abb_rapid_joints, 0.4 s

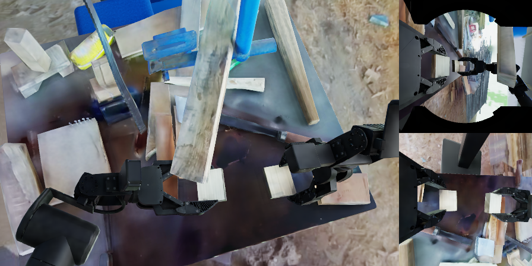R joints -82 -68 111 -123 -30 33 36, 334 -174 46, -4 38 -93, 100 9 0, 68. L joints -2 29 -26 -96 11 -2 -63, 328 -7 80, 0 -97 -25, -100 -1 0, 67. Camera 166 35 817, 36 -3 -93, -10 -100 0
T_ROB_R: MoveAbsJ [-81.9,-67.9,111.2,-122.8,-30.1,32.7,36.4], vmax, fine, tool0;
T_ROB_R: g_MoveTo 67.8;
T_ROB_L: MoveAbsJ [-1.8,29.3,-25.7,-96.3,10.7,-2.4,-63.3], vmax, fine, tool0;
T_ROB_L: g_MoveTo 67.0;

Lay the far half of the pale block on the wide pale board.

T_ROB_R: MoveAbsJ [-83.6,-64.7,110.2,-132.2,-32.5,41.4,34.5], vmax, fine, tool0;
T_ROB_R: g_MoveTo 48.4;
T_ROB_L: MoveAbsJ [11.6,39.5,-11.5,-106.0,17.5,-0.6,-56.9], vmax, fine, tool0;
T_ROB_L: g_MoveTo 47.5;
